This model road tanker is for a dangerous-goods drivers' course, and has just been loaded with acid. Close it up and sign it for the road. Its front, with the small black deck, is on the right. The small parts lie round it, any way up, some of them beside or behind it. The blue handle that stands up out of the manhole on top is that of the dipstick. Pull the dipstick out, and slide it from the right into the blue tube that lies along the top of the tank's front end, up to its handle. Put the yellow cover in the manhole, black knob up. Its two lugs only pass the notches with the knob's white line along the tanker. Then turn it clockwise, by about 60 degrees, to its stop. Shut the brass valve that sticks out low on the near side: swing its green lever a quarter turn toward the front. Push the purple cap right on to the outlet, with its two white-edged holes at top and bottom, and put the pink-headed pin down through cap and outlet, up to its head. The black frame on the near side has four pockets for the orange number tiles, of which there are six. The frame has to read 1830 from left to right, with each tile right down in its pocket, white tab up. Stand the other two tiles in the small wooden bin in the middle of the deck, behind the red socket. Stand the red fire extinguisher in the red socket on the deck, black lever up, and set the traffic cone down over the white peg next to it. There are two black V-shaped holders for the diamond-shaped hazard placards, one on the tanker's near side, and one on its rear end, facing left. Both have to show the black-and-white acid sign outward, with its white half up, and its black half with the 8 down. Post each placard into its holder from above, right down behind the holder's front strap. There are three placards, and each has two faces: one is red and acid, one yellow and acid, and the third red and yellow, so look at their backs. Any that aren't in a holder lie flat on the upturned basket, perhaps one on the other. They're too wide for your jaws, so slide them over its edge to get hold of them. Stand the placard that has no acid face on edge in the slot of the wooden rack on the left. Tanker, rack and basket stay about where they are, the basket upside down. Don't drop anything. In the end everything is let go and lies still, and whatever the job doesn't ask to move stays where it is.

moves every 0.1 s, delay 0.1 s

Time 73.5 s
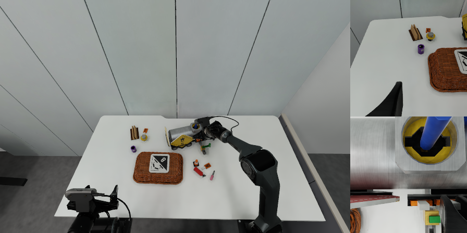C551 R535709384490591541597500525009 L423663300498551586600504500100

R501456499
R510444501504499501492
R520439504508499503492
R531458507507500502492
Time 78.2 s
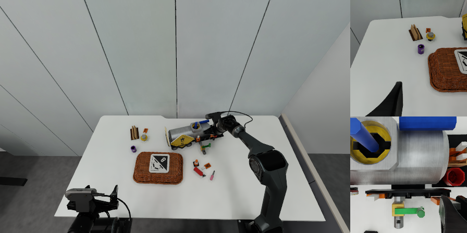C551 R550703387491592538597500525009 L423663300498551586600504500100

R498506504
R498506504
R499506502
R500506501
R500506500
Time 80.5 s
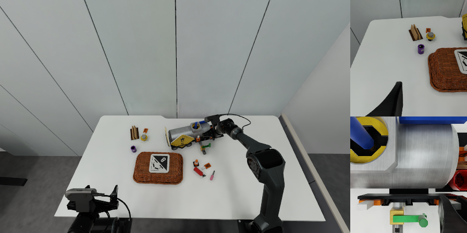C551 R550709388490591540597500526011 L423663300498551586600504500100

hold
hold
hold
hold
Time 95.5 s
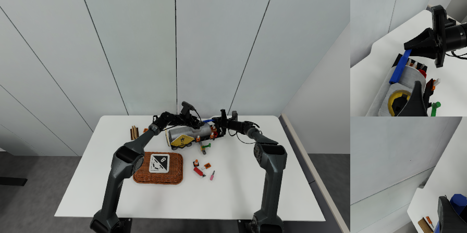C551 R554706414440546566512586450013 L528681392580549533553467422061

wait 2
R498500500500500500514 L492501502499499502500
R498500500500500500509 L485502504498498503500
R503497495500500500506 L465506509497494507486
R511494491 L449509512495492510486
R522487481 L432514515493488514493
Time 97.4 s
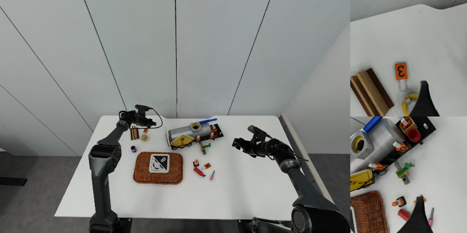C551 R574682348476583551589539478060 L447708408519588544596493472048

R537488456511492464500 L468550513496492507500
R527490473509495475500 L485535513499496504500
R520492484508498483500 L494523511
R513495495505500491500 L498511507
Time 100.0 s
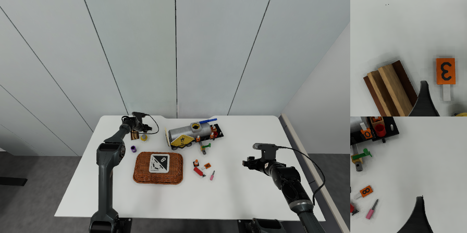C551 R586678332505579561600500492060 L437731413508591540598500482048

L508519511
L507516510
L507511508
L506505505
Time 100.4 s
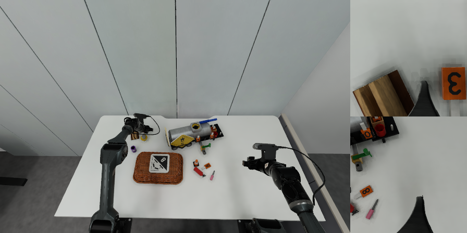C551 R586678332505579561600500492060 L438737416508591540598500481048

L505500504
L505498502
L505498501
L505499501
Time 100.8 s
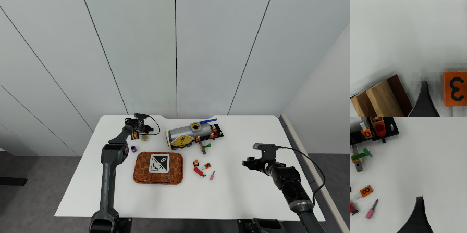C551 R586678332505579561600500492060 L438738417508591541598500481048

L505499501
L504499500
L503499500
L502499500500500500460
L501499500500500500460
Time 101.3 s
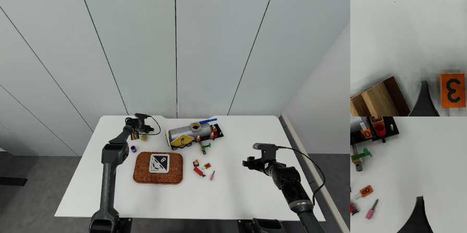C551 R586678332505579561600500492060 L439738417509591541598499481041

L500499500500500500466
L499499500500500500477
L499499500500500500477
L499499500500500500477
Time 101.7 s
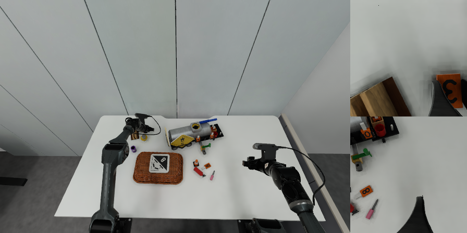C551 R586678332505579561600500492060 L439738417509591541598499481024

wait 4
R499496503503498497500 L500492500
R498492507506495494500 L500485499
R492483516514489488460 L502468497500499499490
R486474523520482483460 L504452497500498498490
R475462528528476480473 L519440485499491491490
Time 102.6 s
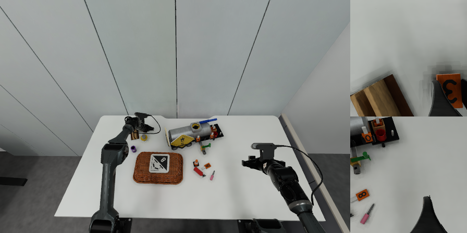C551 R585676335507574567600492498036 L439734417509591540598499481024

R467455531532471479493 L533435474497484485490
R453453528532466481500 L547437463495478479490
R443454525531463481500 L555442457493475475490
R431459517527459483500 L558447453492474473490
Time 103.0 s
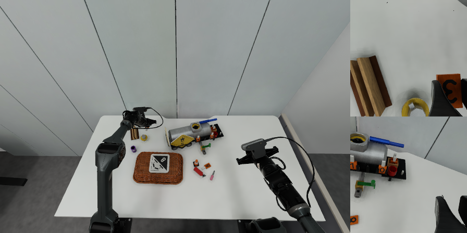C551 R575663345496547588591466523019 L449712409516590540599483498024

R424466512523457483500 L558450452492473472490
R418476504517454484500 L559451452492473471490
R416482499512453484500 L559451454492473470490
R414491494508453484500 L559451455492474469490
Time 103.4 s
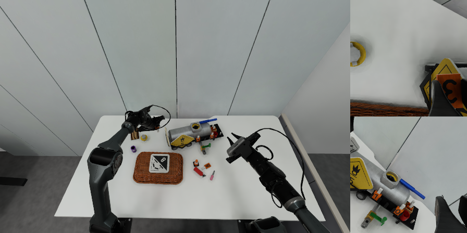C551 R555654350465530589570445546019 L466698395529588539588460525024

R415500492505454484500 L559450455492475468490
R428504500504466489500 L558451455491476467490
R441508508503478493500 L558452456490477466490
R461507513502490497500 L551458461489481469490
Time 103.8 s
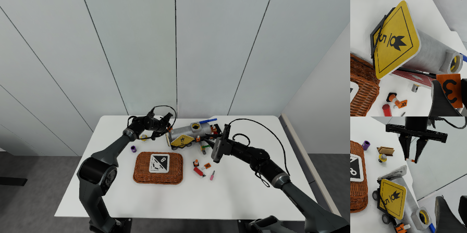C551 R526655350429536560526433570019 L488679378548577542555437554024

R475503513502497499500 L544464466489484473490
R488497510 L530474476492489480490
R495495507 L521482483494492486490
R499494505 L510490492497495492490
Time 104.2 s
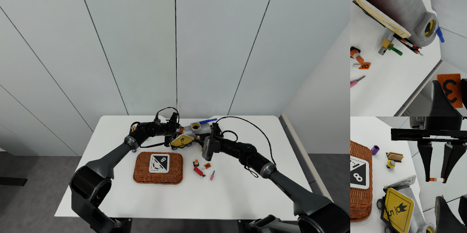C551 R518659352425537555519433571019 L502668368561567543527432568024

R499494505 L504496497499497496490
R499494504
R499494504
R500495503
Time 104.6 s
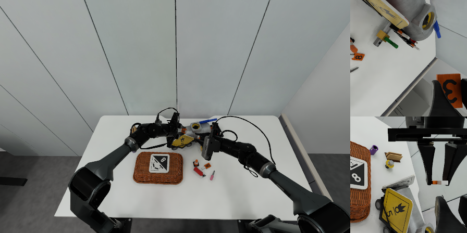C551 R517658353426537556520432571019 L504666367563565543522433571024

R500497502
hold
hold
hold
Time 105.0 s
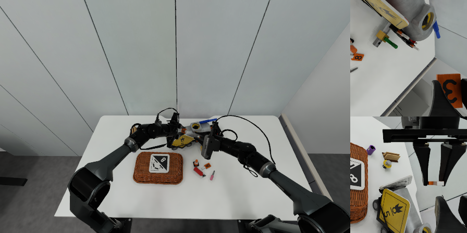C551 R517657353426536557521432570019 L504666367563565544521432570024

hold
hold
R496502504500499500500
R492504507500498500500
R485507512
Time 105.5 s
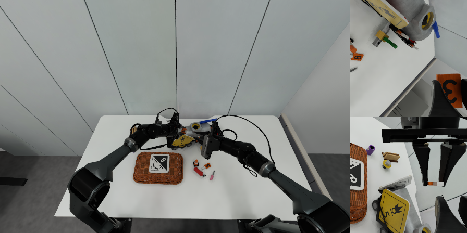C551 R517657354426536557520431570019 L504666367563564544521432570024

R480509513
R480509513
R482508513
R486507511
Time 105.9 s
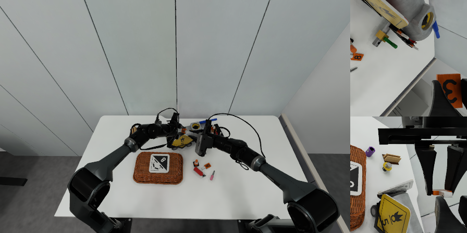C551 R511660359425536556519432570019 L504666367563564544521432570024

R489505509
R494503505
R497501502
hold
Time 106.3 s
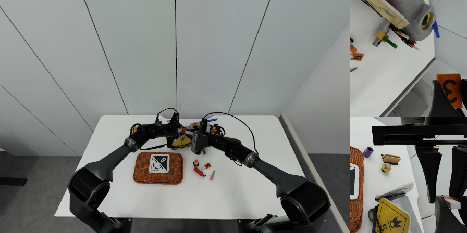C551 R508662361426537556519432570019 L504666367563564544521432570024

hold
hold
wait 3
R500500500501499500482
R500500500501499500482
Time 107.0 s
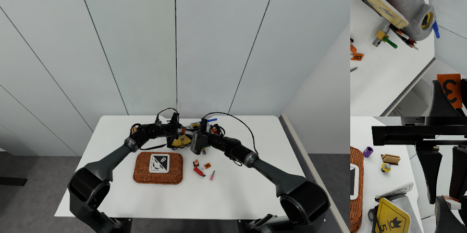C551 R508662361426537556519432570014 L504666366563564544521432570024

R500500500500499500492
R500500500500499500492
R500500499500499501492
hold
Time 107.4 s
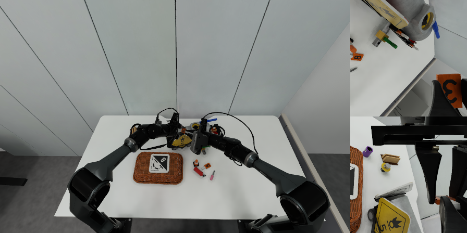C551 R508662362426536556519431570009 L504666367563564544521432570024

hold
hold
hold
hold
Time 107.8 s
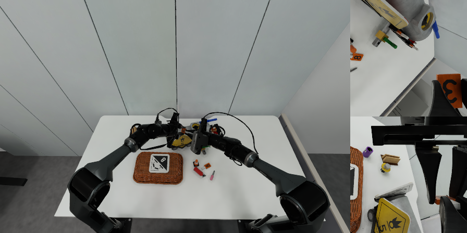C551 R508662362425536556519431570009 L504666367563564544521432570024

hold
hold
L500500499500500500514
L500500499500500500510
